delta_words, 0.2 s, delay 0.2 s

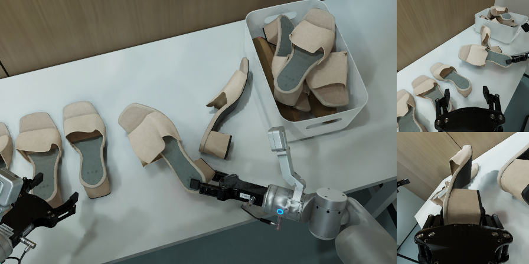R 10 996 387, -93 16 34, 35 70 63, 52. L -256 869 318, 42 46 78, 88 0 -48, 70. Camera 1055, 0 89 45, 100 0 0

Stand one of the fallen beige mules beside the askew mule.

R left 34 up 5 away 10 tipnear 12 cw 9 tipleft 8 close 41 L right 0 open 1
